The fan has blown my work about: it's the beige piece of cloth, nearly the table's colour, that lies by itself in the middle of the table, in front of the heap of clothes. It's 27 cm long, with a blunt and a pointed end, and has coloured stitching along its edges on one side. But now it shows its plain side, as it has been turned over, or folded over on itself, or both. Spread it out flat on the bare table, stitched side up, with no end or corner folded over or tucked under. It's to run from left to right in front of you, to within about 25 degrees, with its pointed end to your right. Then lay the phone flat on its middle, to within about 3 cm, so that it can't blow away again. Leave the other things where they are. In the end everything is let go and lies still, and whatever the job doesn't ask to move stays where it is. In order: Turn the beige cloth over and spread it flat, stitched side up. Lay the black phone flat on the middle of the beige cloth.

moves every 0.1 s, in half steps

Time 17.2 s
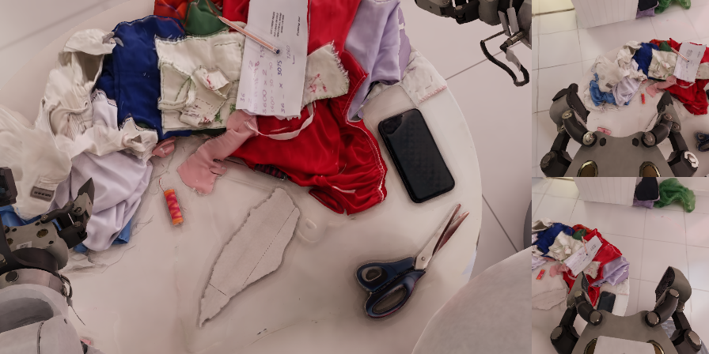C577 R557697365451555567580498560121e627695264 L428697289479559578596498527121e499691197

R503528477483498487494 L539526502484500495486
R504556452464498475494 L576554506467498490486
R500558447461496472491 L600562514463500489477
R500558447461496472493 L601560513463500489484e500500497
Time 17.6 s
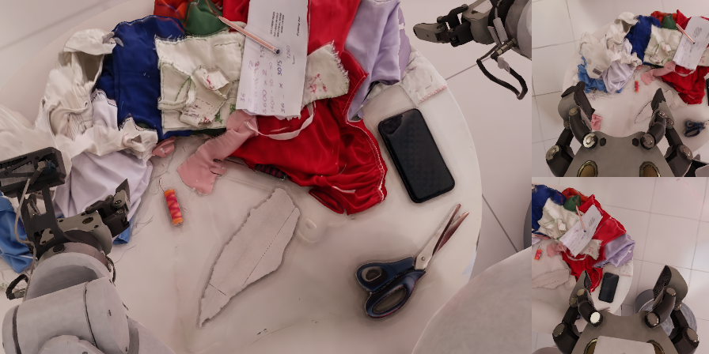C577 R559709356462578550579499561112e627694271 L442707289482576562595498530099e500691198

R500560447459496471491 L601560513461502488477e487498500
R499562446459496471494e662376719 L598564510459504491484
R532582452461492455491e627356715 L596562513460502489477
R550592455458494450493e553368667 L590568501456506494484e292410491
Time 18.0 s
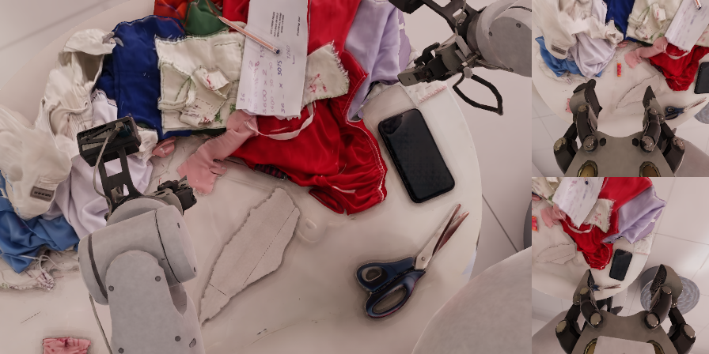C577 R556723341476595520577506564101e642680299 L463720292491592539594496533071e481685195

R541574473477506467500 L582572498455504496476
R515562474492514484500 L583570504456504494483
R506570454490516490500 L581568507471498495485
R503572447488516493500e491510495 L577568509484492498493
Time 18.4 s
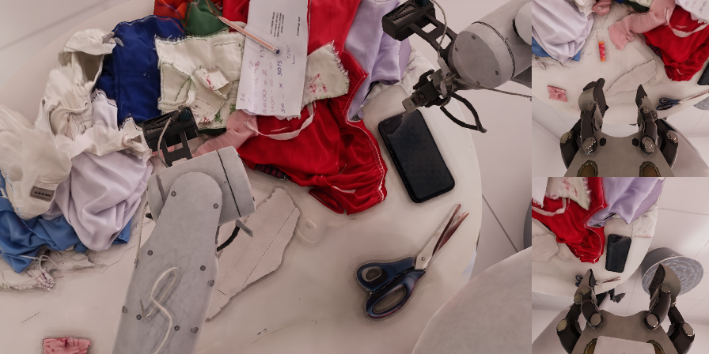C577 R560737334490599512583502555099e642675305 L480734293495599515593500536048e463674207

R502572448488516493500e491508495 L588576507486488495491e530518549
R507572455490514490500 L586578506488486493494e535518550
R504570455491514493500 L578576507488486496491
R504570450489514494500 L581576507488484496494
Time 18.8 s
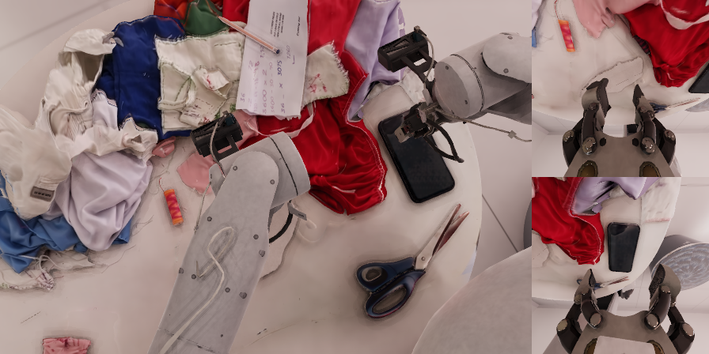C577 R561750326496600506589501546099e639679303 L496749295497600507589499546038e471679216

R504564455489514494500 L575570505489488494493
R502558458492512494500 L567564501491490495495
R500542470494510495500 L548546500492490497495
R501530476495506496500 L537532498494494498500
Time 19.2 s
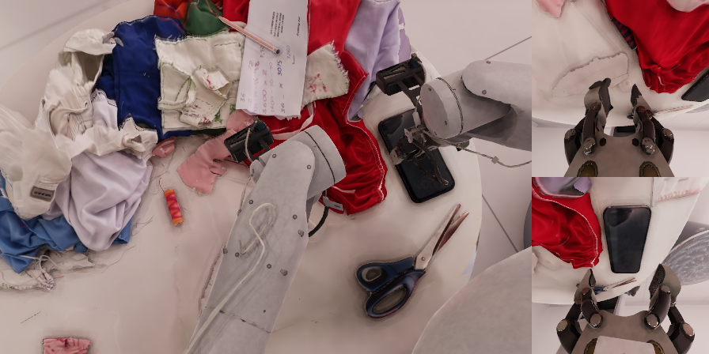C577 R562760319500600501592500538099e637683298 L508760296500600501585500552031e482683222

R500516490 L516516499
R499506494 L506506499
hold
hold
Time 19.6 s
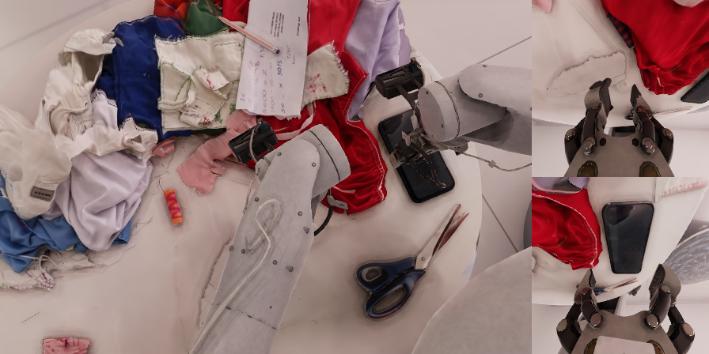C577 R561762318500600501593499538099e636683298 L509762296500600500585500553031e484684223

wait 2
L502518501
L503534500
L508540496498500499494
L507540498500500497494
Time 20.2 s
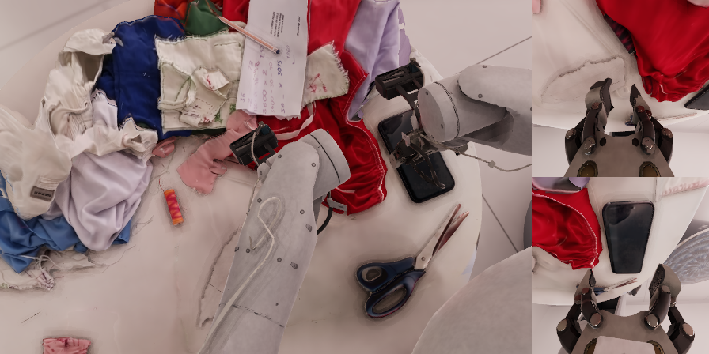C577 R561762318500600501593499538099e636683298 L510768296499600501585500553027e487685223

L506534499
L502530497
L502520497
L502516497
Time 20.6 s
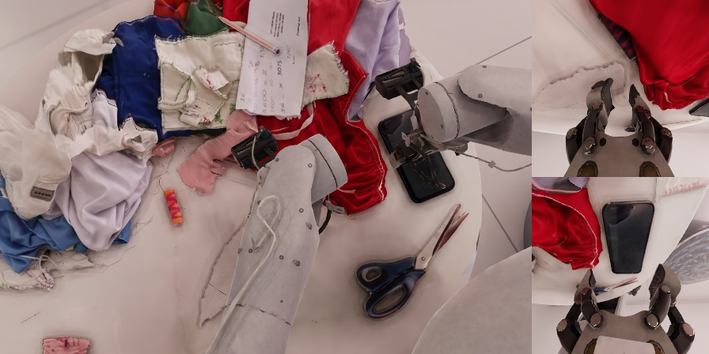C577 R561762318500600501593499538099e636683298 L510773296500600501585500553025e489686223

L502508497e517506498
L504504498e515506497
L504502498498498499494
L503500500498500499494
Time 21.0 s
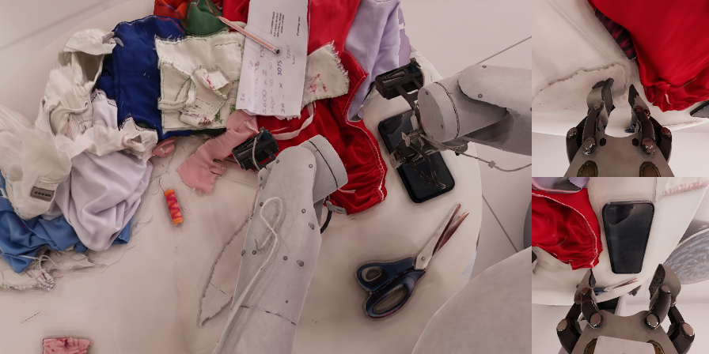C577 R561762318500600501593499538099e636683298 L510774296500600500585500553022e491686223

L500500500500500500488
L499498502500500500489
L500498500500500500491
L500500500500500500493
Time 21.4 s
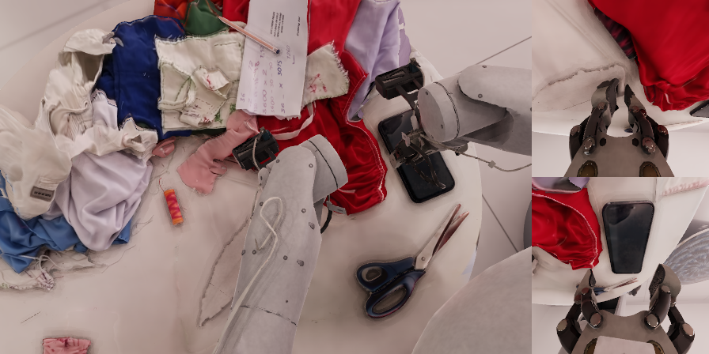C577 R561762318500600501593499538099e636683298 L510774296500600500585500553009e491686223

L500500500500500500495
L498500499500500500495
L498500499500500500495
L500500500500500500495
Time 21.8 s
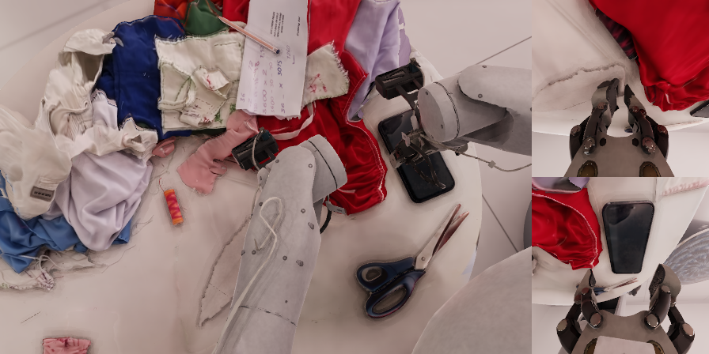C577 R561762318500600501593499538099e636683298 L510774296500600500585500553008e491687222

L500500500500500500504
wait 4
L500478497509498505507
L498454493518498509500
L499446482524500508500
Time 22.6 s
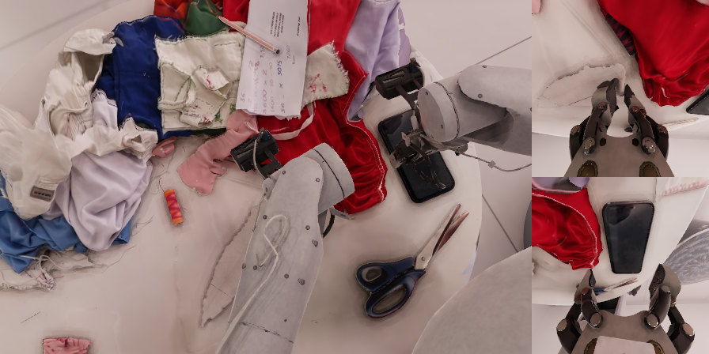C577 R561762318500600501593499538099e636683298 L509768296496599509584498554008e489687216

L497448475528500506500
L498448470528500506500e513514399
L496448469528498506500e530512396
L504472478517496501500
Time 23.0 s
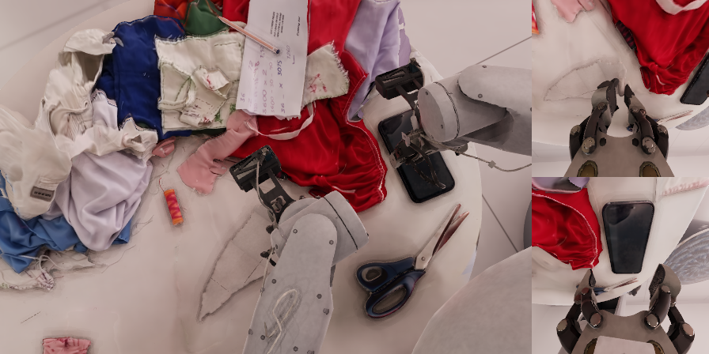C577 R561762318500600501593499538099e636683298 L508757291491595529584492554008e490689199

L503494487
hold
hold
hold
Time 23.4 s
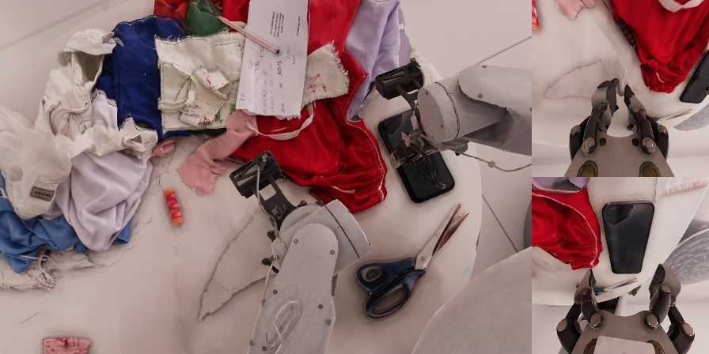C577 R561762318500600501593499538099e636683298 L508757290491595530583491554008e490689196

hold
L519474485508514493500
L539448469517526485500
L547438458519528482500e500484412
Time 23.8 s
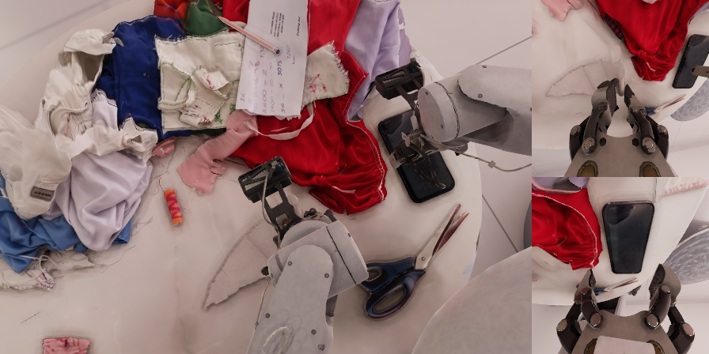C577 R561762318500600501593499538099e636683298 L514750287501593538589482542008e488688189

L549438460519528482500e504480417
L554438469517524481500
L557440478515522481500
L562440492512520481500
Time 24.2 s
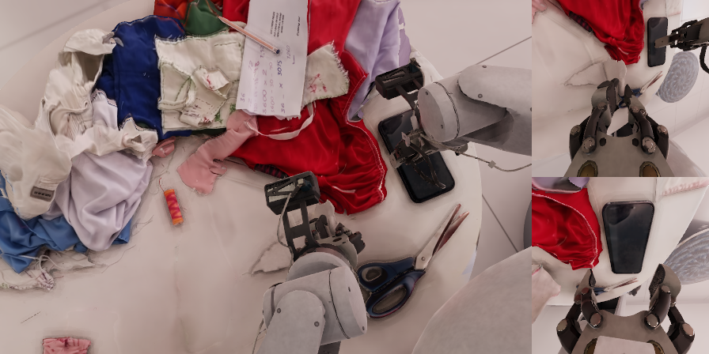C577 R561762318500600501593499538099e636683298 L525737282521586547591466523008e488685177

L564440502509518482500
L566440506507520481500
L568438510510520480500
L557442511508514486500
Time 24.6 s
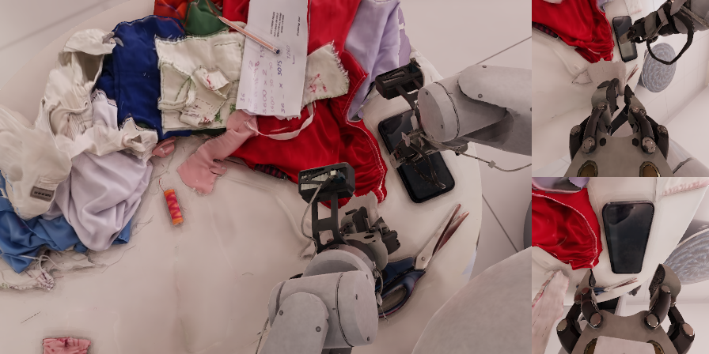C577 R561762318500600501593499538099e636683298 L538725283538579548588453508008e488685179

L550446511503508490500
L543446513503506492500
L540446513505506494500
L524456508
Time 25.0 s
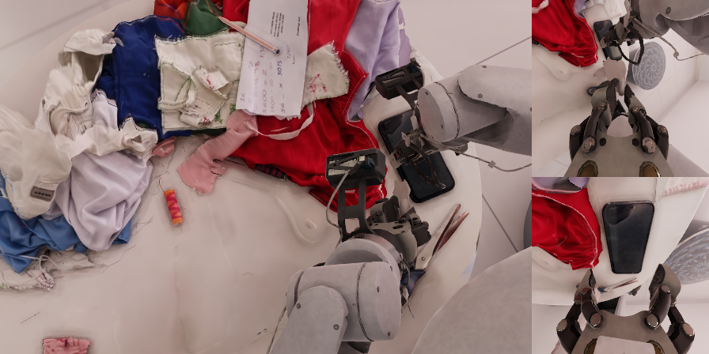C577 R561762318500600501593499538099e636683298 L546715285544576548586449504008e490687183

L509466505501500498500
L503482502
L504492501
hold
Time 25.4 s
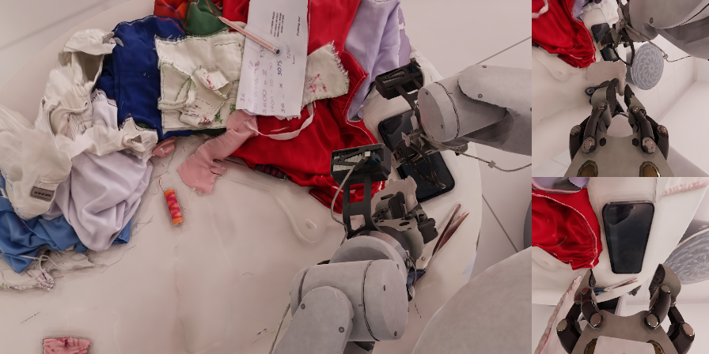C577 R561762318500600501593499538099e636683298 L546712285544576548586448504008e490688185

hold
hold
hold
hold
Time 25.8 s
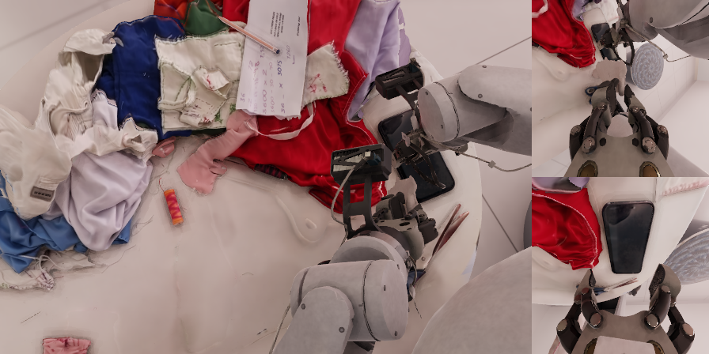C577 R561762318500600501593499538099e636683298 L547712285544576548586448504008e490688185

hold
hold
hold
hold
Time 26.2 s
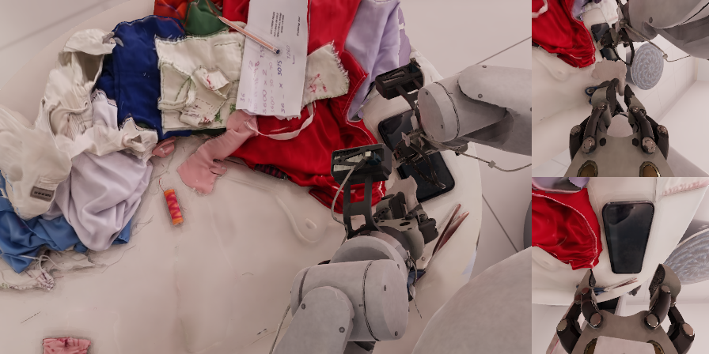C577 R561762318500600501593499538099e636683298 L547712285544576548586448504008e490687185

hold
L475506490
L450510479
L432516473
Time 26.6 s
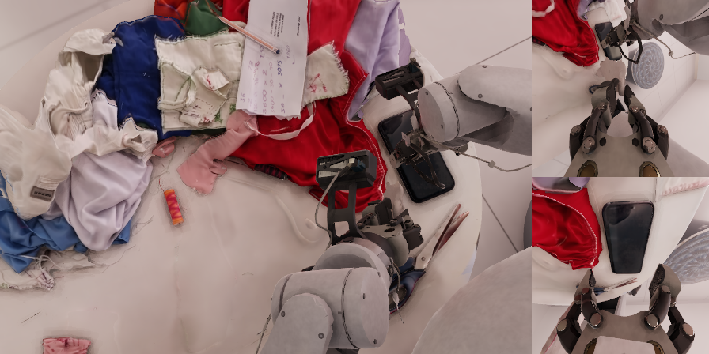C577 R561762318500600501593499538099e636683298 L541713283544576548585448503008e487685180

L432516473499496502500
L434528474
L435538473499496502500
L435552470496496502500
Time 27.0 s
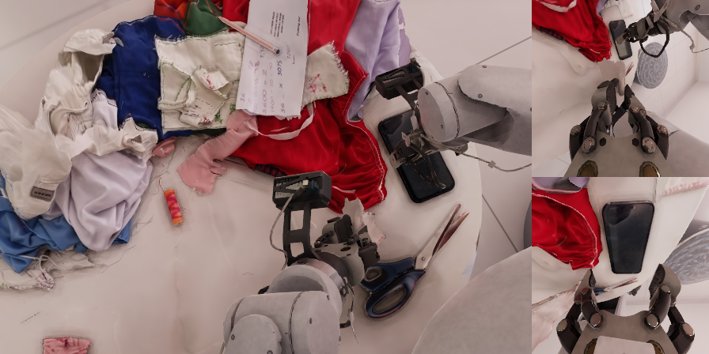C577 R561762318500600501593499538099e636683298 L528718278543576549586449504008e483679171

L436558471496496505500
L438560472496494505500
L441560472496494502500
L432564467495492504500
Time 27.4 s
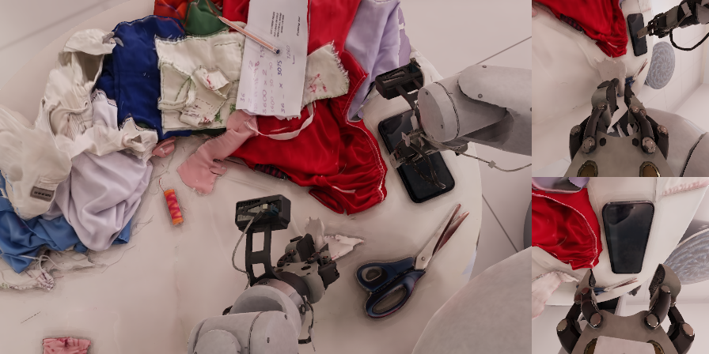C577 R561762318500600501593499538099e636683298 L516729273540577550587451508008e480674164

L421568464495490504500
L418570462495488504500
L417572461495486504500
L419570460493486502500
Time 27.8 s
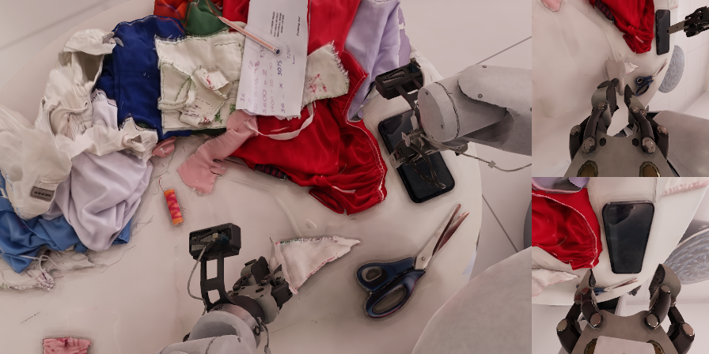C577 R561762318500600501593499538099e636684298 L500743266534579551587453516008e479670159

L417570461490484500500
R504522498 L417568464490482497500e511504496
R510542497 L415568462489480494500e512510501
R515552491497500500495 L418566462488478493500
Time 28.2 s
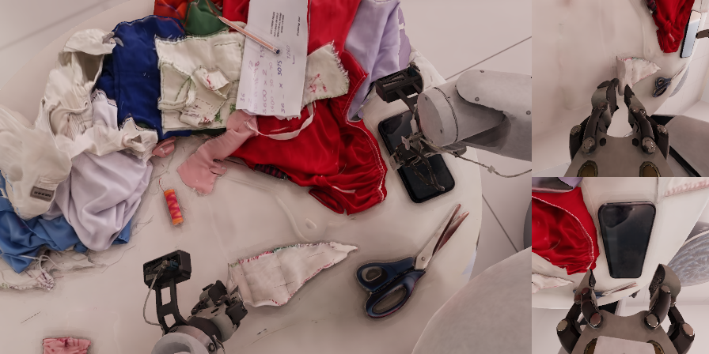C577 R562767318500600501592499538098e636685296 L484756259530582549582452530008e480670159

R513552490497500500495 L414566464488478496500
R508542493498500499495 L418560469483480489500
R502532494 L420558469478480483500
R498520499e490514477 L429548478479484484500
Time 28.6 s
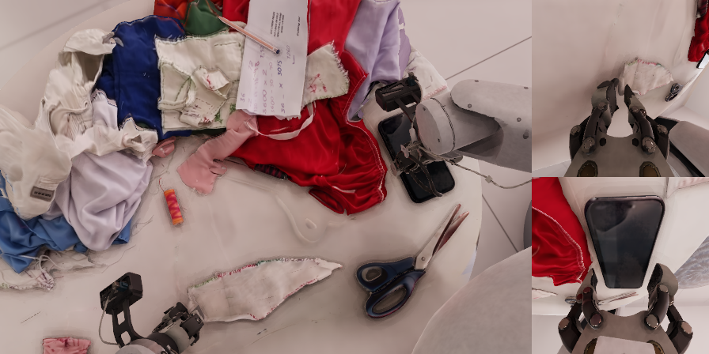C577 R564775317501600501592499539093e634687292 L469769252532585541572450548008e478673164

R500516497e491514475 L442544480481488485500
R499510494 L469524491489494491500
R500504497 L487506500
hold
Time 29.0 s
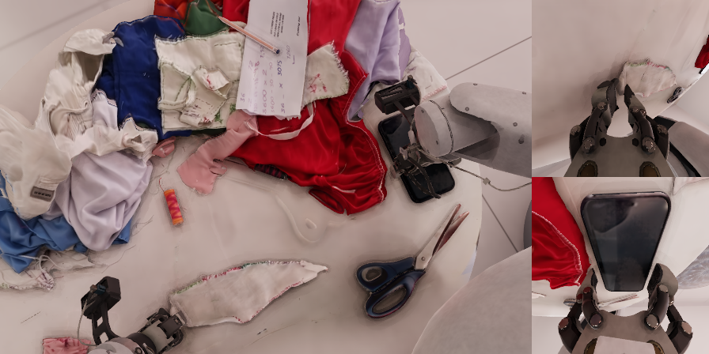C577 R564776317501600500592499538093e633689290 L463773250534586537568450553008e475675170

hold
hold
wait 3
R500500500500500500460 L501502498500500500522
R500500500500500500460 L501502498500500500522
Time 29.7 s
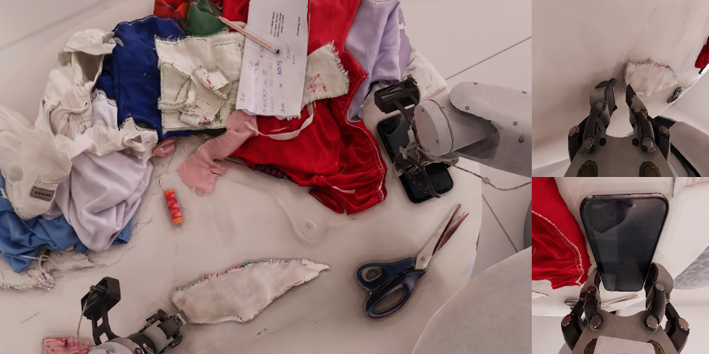C577 R564776317500600500592500538081e633689290 L463773250535586537568450554020e475675170

R501498498500500500460 L500500500500500500516
R503498500500500500460
R501498498500500500460
hold
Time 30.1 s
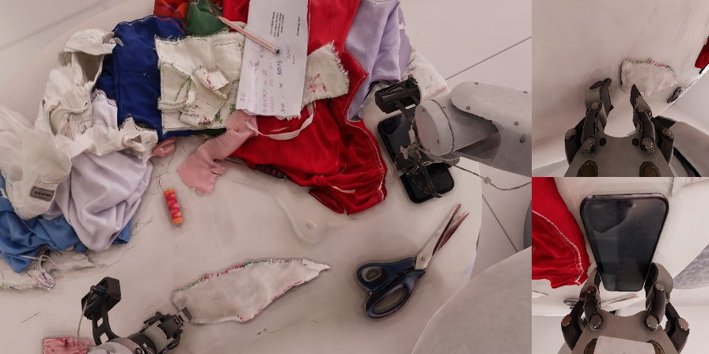C577 R564776317500600500592500538081e633688290 L463773250535586537568450554030e475675170

hold
hold
hold
hold
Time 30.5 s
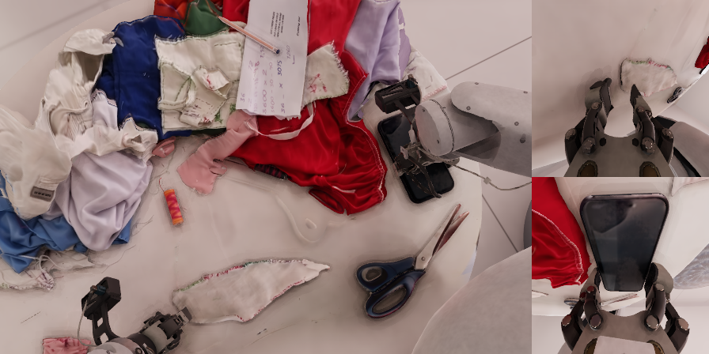C577 R564776317500600500592500538081e634688290 L463773250535586537568450554030e475675170

hold
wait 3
R497478500500498500490 L498498499
R496454499500494500490 L498494499
R480422497502484501490 L473458492
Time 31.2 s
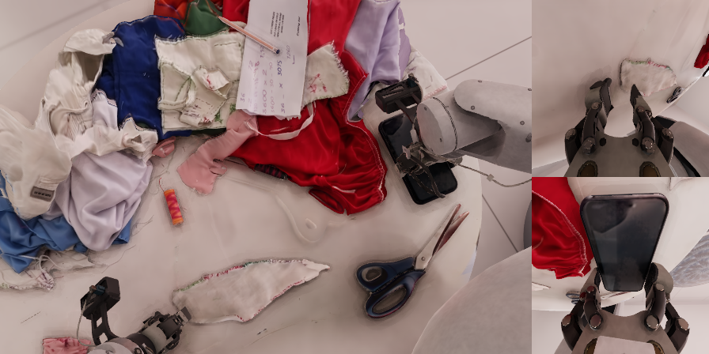C577 R563770315501600499591499541081e635687292 L463771250535586537568450554030e475674169

R469400491502478501490 L449426484
R453424479503468502490 L428428485
R445460473503460502490 L431444487
R436486455502456501490 L433450489
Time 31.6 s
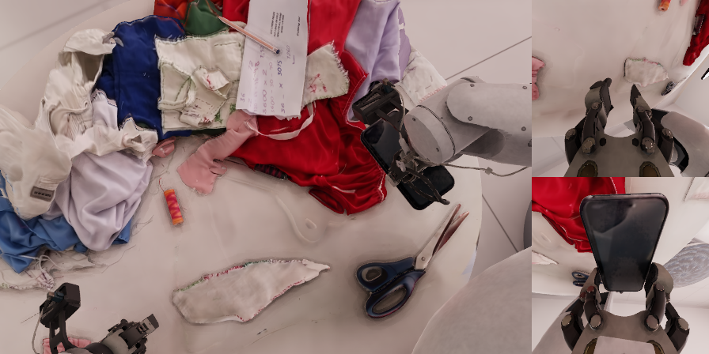C577 R555758310501600500579499562081e631684298 L451758247535586537568450554030e469668166

R425492450502456501490 L429450491
R423496446499458502490 L435456493
R420496446499458502490 L441462495
R422496447502458501490e423490524 L458472495
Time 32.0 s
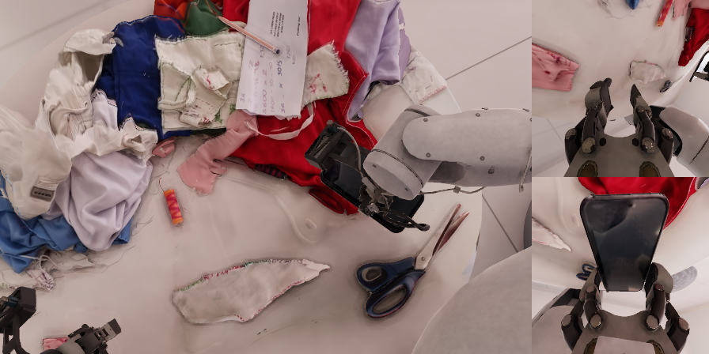C577 R541757298501600500557500582081e618686300 L439750245535586537568450554030e464665167

R422494444502456501490e419484526 L468480498
R424496451502454501490 L484490498
R422496450502456501490 L493496499
R425498447502458501490
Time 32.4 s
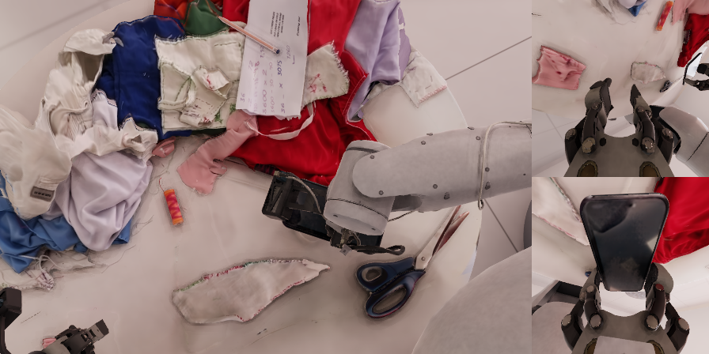C577 R527757288501600500528500596081e603684302 L436748245534586537568450554030e463663168

R428500446500458503490e416476504 Le490486497
R423506446499460502490e408472497 Le490486497
R421510452503462500490
R416518442502468501490
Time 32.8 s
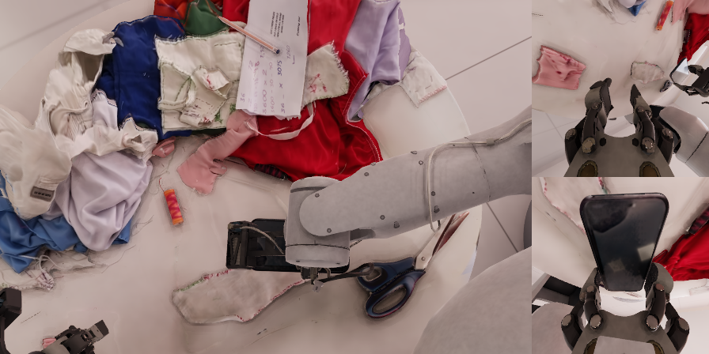C577 R512760277500600500501500600081e586680298 L436748245535586537568450554030e462662168

R413526433502470501490
R419528438500472500490
R427528441500474500490e414470428
R447520457500484500490e436472443
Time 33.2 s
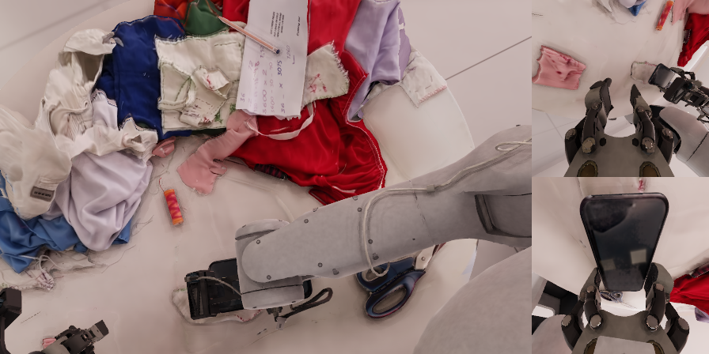C577 R498766265500600500482500598081e570676285 L436748245535586537568450554030e462662168

R461510472502488501490 Le491488498
R479504488502494501490 Le491488498
R492500494
hold
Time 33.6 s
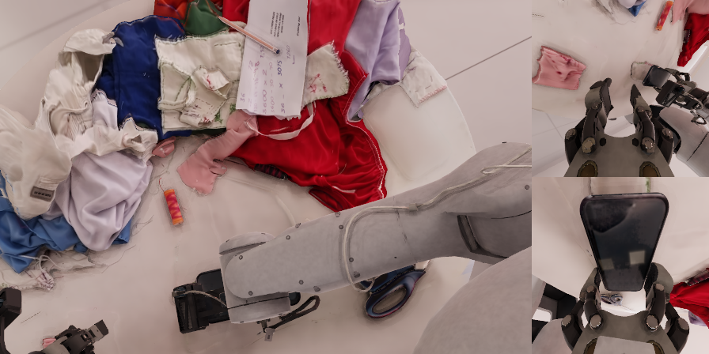C577 R494767263500600501478499598081e565674280 L436748245535586537568450554030e461661167

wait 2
R498512499
R498524499
R501526498
R501522498
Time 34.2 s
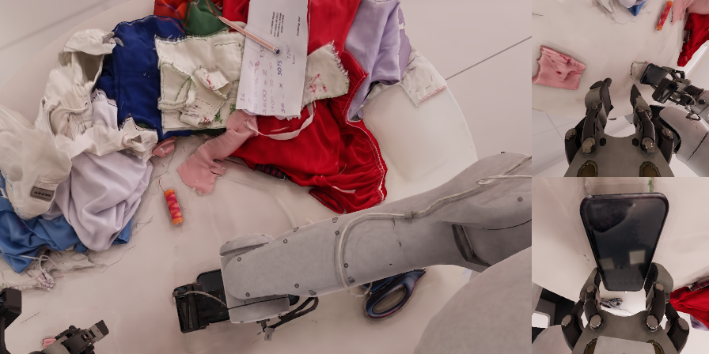C577 R494771263499600501478499598081e564674277 L436748245535586537568450554030e461661167

R501516498
R501510498
R500504497
R498502499
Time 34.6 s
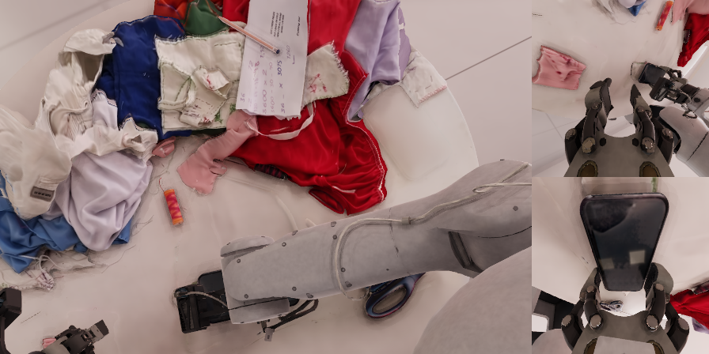C577 R494773263500600501478499598081e563673275 L436748245535586537568450554030e461661167

hold
hold
R500500500500500500520
R500500500500500500520
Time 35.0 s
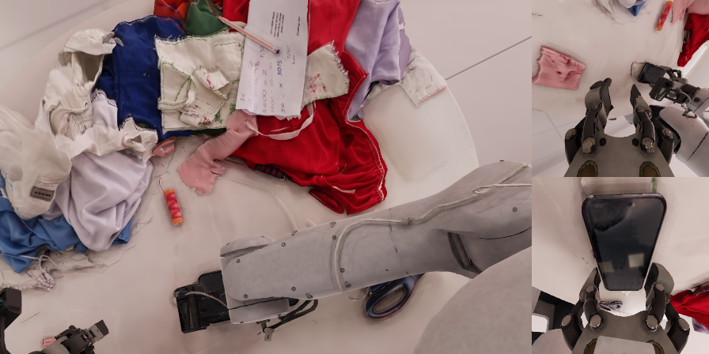C577 R494773263500600501478499598090e563673275 L436748245535586537568450554030e461661167

R500500500500500500516
hold
hold
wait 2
R511460506
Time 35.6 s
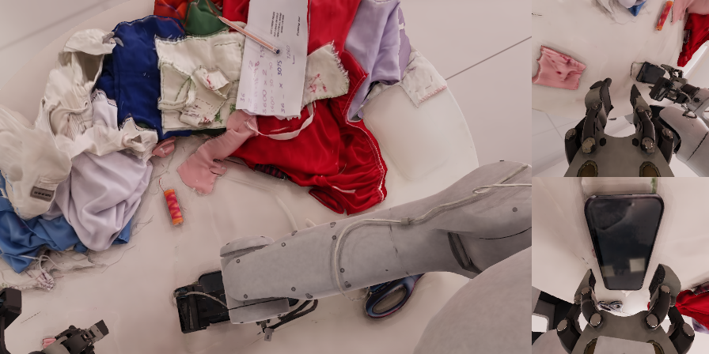C577 R495772263500600501478499598099e564674277 L436748245535586537568450554030e461661167

R521420512499500502500
R534430529494498511500
R548456540495500516500
R560474547495502514500
